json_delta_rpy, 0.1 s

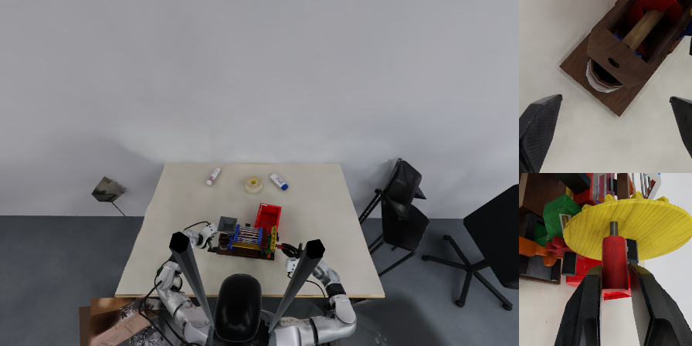R 318 -141 149, 58 77 -27, 52 -10 85, 16. L 347 176 80, 24 -52 -82, -80 -58 13, 81. Camera -49 -47 1061, 65 3 -76, 6 -100 1

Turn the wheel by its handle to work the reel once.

{"right": {"position": {"x": 3.1, "y": -0.3, "z": 2.6}, "rotation": {"roll": 0.0, "pitch": 0.5, "yaw": -0.1}, "grip": 0.00}, "left": {"grip": 1.00}}
